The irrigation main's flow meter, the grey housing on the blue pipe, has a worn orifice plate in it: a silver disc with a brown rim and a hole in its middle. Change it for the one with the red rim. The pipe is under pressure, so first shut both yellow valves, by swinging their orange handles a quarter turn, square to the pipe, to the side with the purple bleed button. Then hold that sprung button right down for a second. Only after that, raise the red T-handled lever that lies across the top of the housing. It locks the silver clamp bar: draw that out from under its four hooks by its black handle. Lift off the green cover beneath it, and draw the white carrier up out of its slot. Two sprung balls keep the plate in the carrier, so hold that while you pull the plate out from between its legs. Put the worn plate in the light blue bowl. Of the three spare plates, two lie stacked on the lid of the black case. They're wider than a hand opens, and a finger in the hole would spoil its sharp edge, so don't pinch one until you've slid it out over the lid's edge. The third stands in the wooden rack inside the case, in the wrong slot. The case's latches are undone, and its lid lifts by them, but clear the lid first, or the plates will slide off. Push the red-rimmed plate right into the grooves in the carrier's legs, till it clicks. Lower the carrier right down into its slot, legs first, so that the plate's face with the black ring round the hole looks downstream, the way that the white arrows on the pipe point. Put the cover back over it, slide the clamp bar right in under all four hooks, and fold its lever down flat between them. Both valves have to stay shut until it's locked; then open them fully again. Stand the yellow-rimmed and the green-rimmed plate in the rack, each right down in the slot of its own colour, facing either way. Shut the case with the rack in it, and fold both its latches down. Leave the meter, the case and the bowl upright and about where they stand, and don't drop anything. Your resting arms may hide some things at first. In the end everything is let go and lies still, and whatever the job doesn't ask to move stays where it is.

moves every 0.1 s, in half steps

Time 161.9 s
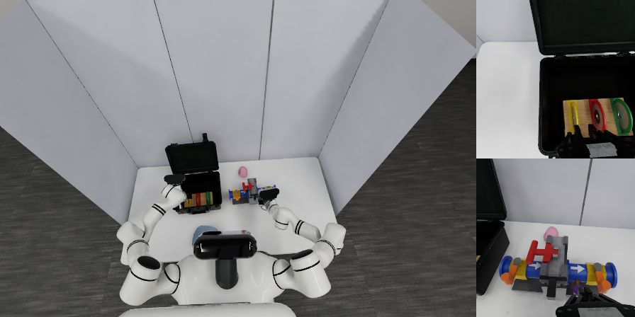C556 R529815394485574565598500522007e583736312 L422811391495593537599500514019e400735315

R505474494500500500513
R501472494500500500511
R504472495500500500516
R504474495500500500511
R503484498500500500507
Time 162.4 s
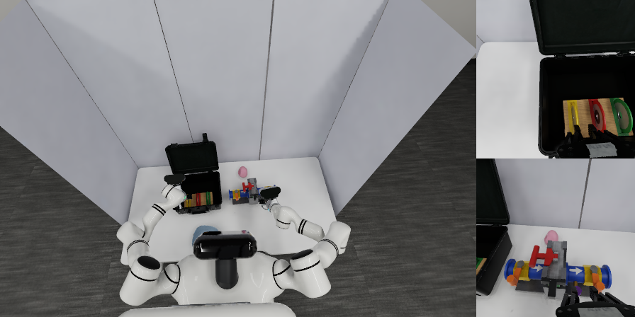C556 R529809393485574565598500522027e585733313 L422811391495593537599500514019e400735315

R502494499
hold
hold
hold
R495498511e492502509
R484496532499506498500e471502531
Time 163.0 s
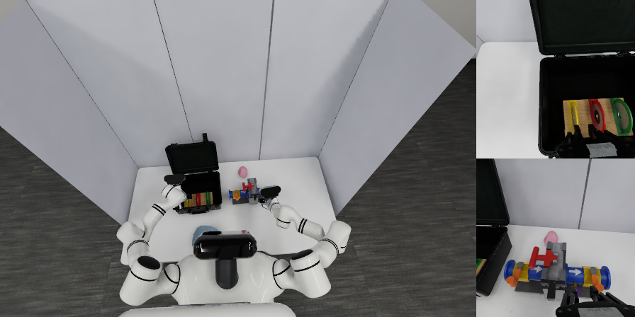C556 R529808394486575565598499521028e583732315 L422811391495593537599500514019e400735315

R462496550493510498500e440504557
R433492557489510498500e414500573
R408492543484510499500e397494576
R394492521482506499500e390486566
R390494496480502500500e396482551
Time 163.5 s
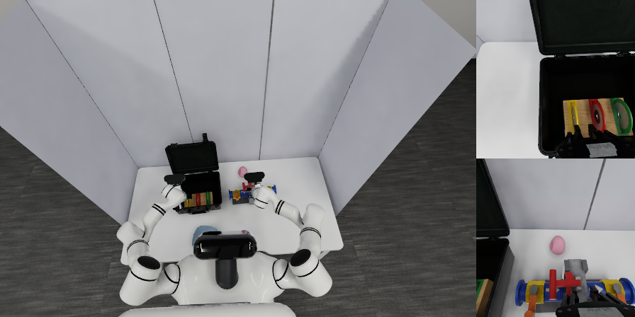C556 R512807405494582556599499512028e563731330 L422811391495593537599500514019e400735315

R409498480480502500500e413482534
R439500481487500499500e444488519
R473502490e478496507
R495502496
hold
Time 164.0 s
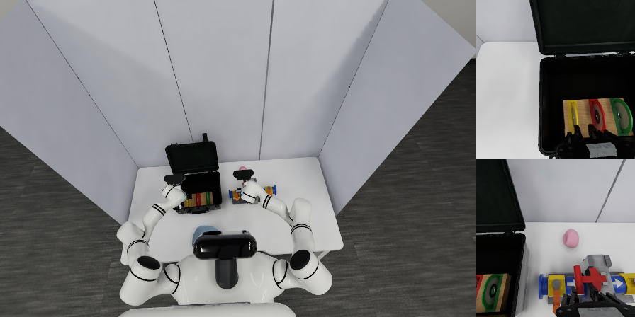C556 R502807402494586550599500512028e552729334 L422811391495593537599500514019e400735315

hold
hold
R498510501
R498518504
R498522504
R498522504
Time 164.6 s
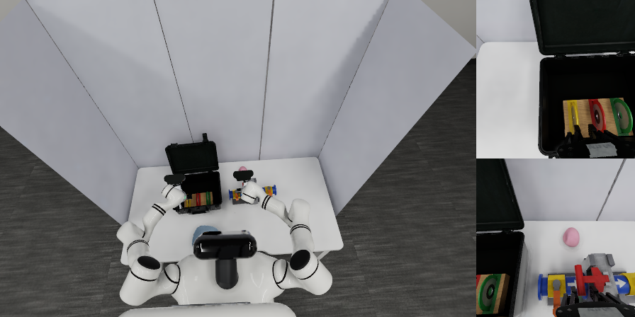C556 R502810403494586550599500511028e551730334 L422811391495593537599500514019e400735315

R498522504
R501522504
R500520503
R500516503
R498510501
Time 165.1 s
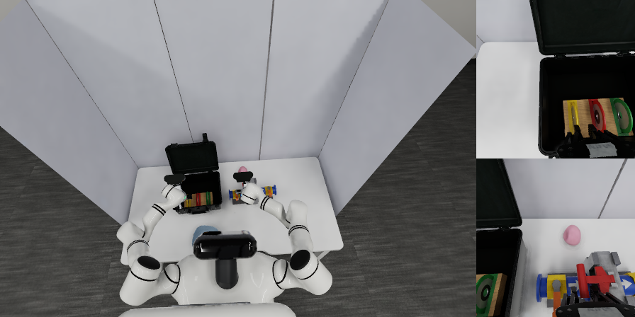C556 R502814404494587550599500511028e549731333 L422811391495593537599500514019e400735315

hold
R498500501500500500482
R501500502500500500482
R500500500500500500489
hold
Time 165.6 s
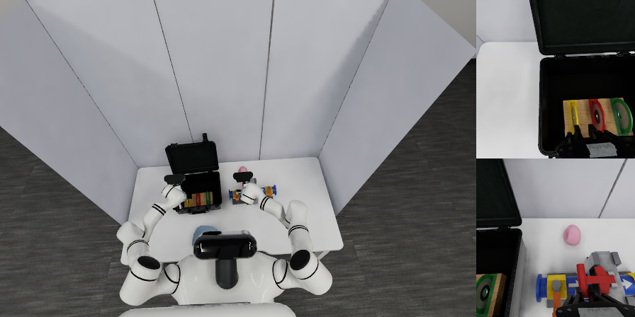C556 R502815404495587550599500512014e549731333 L422811391495593537599500514019e400735315

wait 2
R500490500500500500506
R503480500
R505474504
R507474502
R511474505
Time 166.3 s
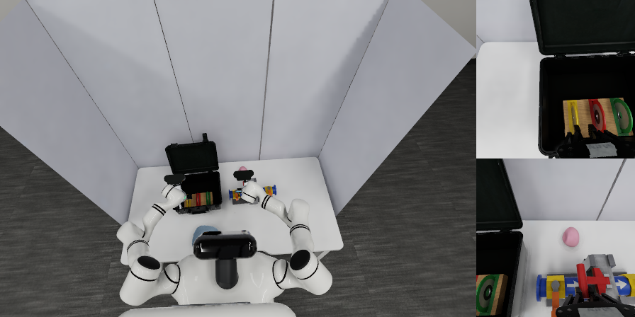C556 R503810404495587550599500512014e551729334 L422811391495593537599500514019e400735315

R512476503e520482510
R515478504
R518476507
R520478507
R522480506
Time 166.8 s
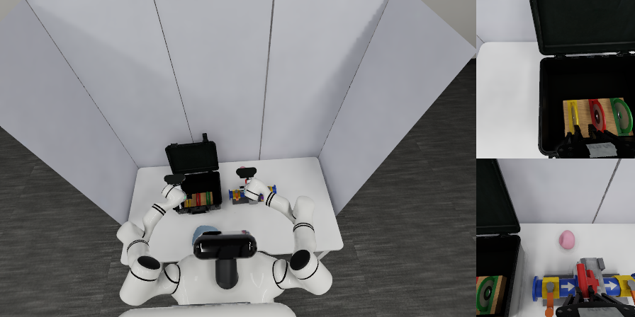C556 R506805404494587549599500512014e556726335 L422811391495593537599500514019e400735315

R524484505
R525486507
R526488505
R529490506
R525494507
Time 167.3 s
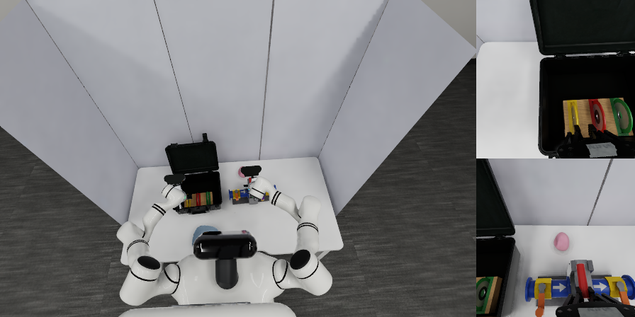C556 R511803405494587550599500512014e560725335 L422811391495593537599500514019e400735315

R521496505
R515498504
R512500503
R514500502
R517500503
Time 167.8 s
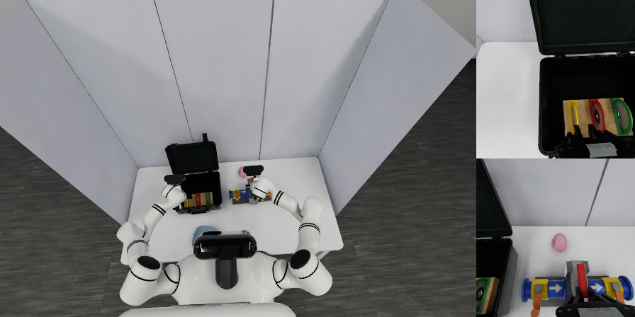C556 R514802405494586550599500512014e562725335 L422811391495593537599500514019e400735315

R514500502
R508500501
R506500501500500500515
R506500501500500500515
R506500501500500500510
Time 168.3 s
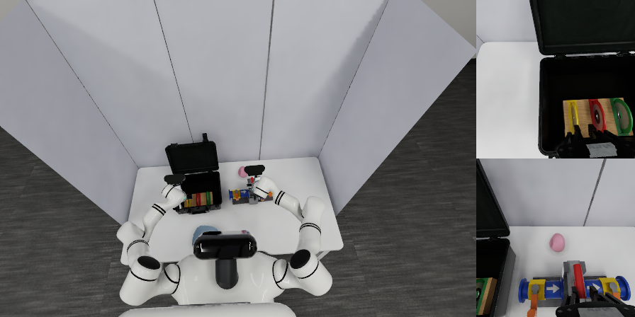C556 R515802406494586550599500512026e564724334 L422811391495593537599500514019e400735315

hold
hold
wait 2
R501494492
R503486483
R505482479
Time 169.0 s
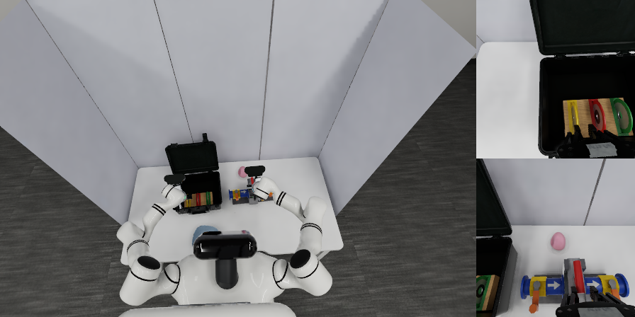C556 R515800403493587550599500512027e565724334 L422811391495593537599500514019e400735315

R506482481
R506482481
R507482482
R506490491
R504496499
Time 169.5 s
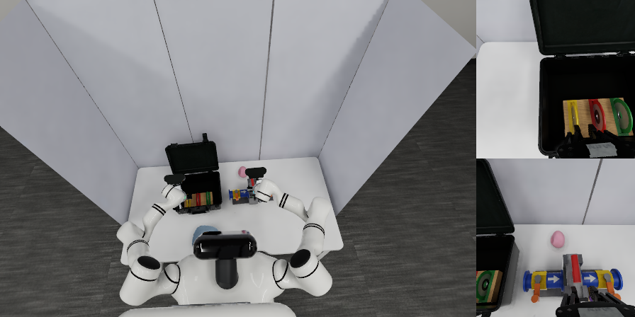C556 R516797399494587550599500512027e568724333 L422811391495593537599500514019e400735315

hold
hold
hold
R503524483e500514490
R502568452e506540471
R496580436e504548465
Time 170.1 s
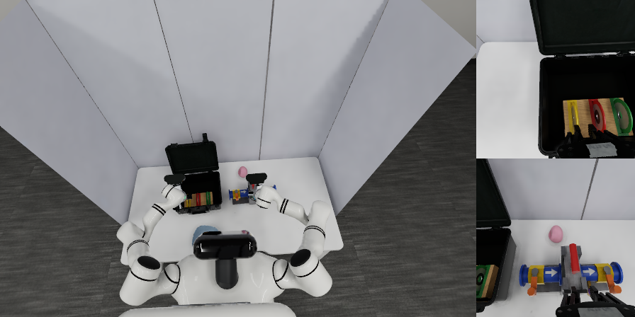C556 R517805394495586550599499512027e569727331 L422811391495593537599500514019e400735315

R492542462e499528481
R494508492
hold
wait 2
R498510504
R497520510
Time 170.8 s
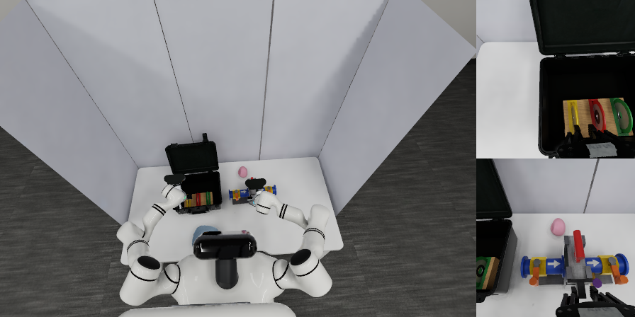C556 R516809392494586550599500512027e569730328 L422811391495593537599500514019e400735315

R500526510
R497526510
R496522505
R498518501
R500510500
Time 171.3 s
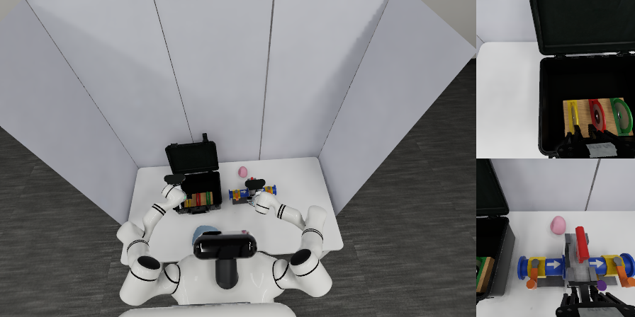C556 R516814393494586550599500512027e567732328 L422811391495593537599500514019e400735315

R502504499
R499502498499500498473
R499502498499500498473
R500500500500500500485
R500500500500500500487
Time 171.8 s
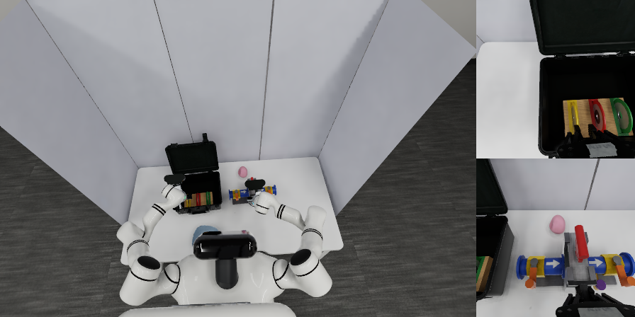C556 R516814393494587550599500512014e567732328 L422811391495593537599500514019e400735315

R500500500500500500487
R500500500500500500487
R502500489
R503500478
R503500473
R503500473
R503500473
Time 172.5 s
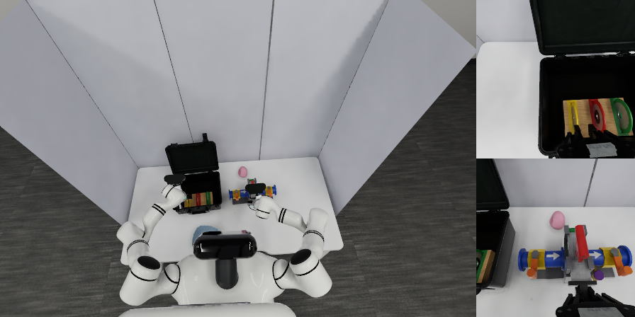C556 R516814387494587550599500512014e569734326 L422811391495593537599500514019e400735315

R503500473
R503500473
R503500473
R504500472
R504500472
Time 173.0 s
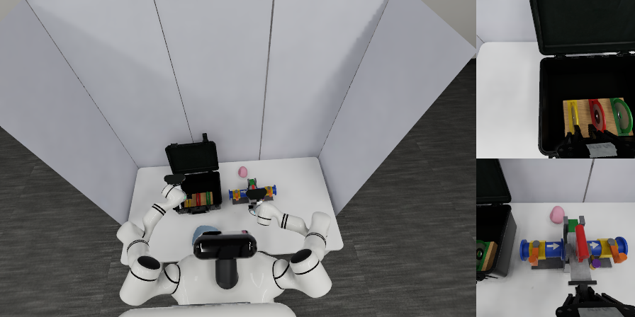C556 R517814380494587550599500512014e571735322 L422811391495593537599500514019e400735315

R504500475
R504500475
R503500473
R504500475
R503500483
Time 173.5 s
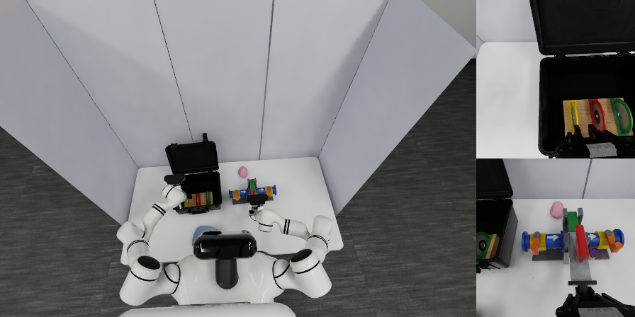C556 R518814374494587550599500512014e573737319 L422811391495593537599500514019e400735315

R502498486
R503498483
R503500483
R502500486
R502498486
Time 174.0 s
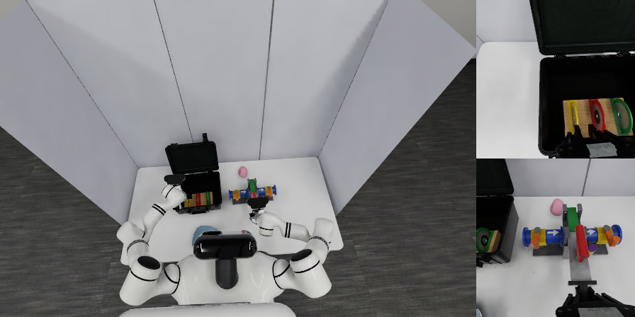C556 R518814370494587550599500512014e574738318 L422811391495593537599500514019e400735315

R502498486
R502500489
R501500492
R503498490
R501498492
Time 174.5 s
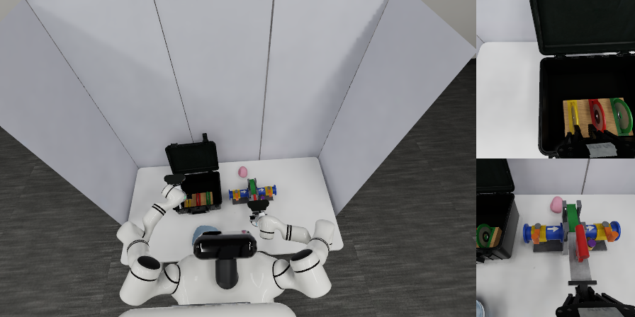C556 R519814367494587549599500512014e575738316 L422811391495593537599500514019e400735315

R501500492
R502500493
R501498494
R500498497
R500498497
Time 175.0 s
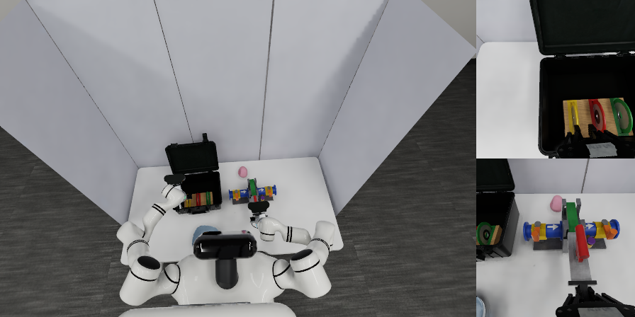C556 R519814365494587549599500512014e576739315 L422811391495593537599500514019e400735315

R499498496
R499498496
R499500496
R499500496
R501498494
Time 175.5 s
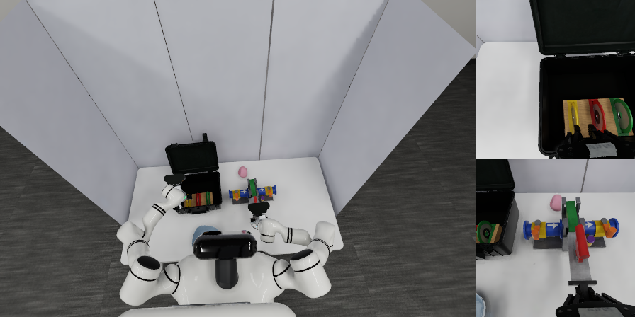C556 R519814364494587549599500512014e576739314 L422811391495593537599500514019e400735315

R501498494
R500498497
R502498496
R501498494
hold
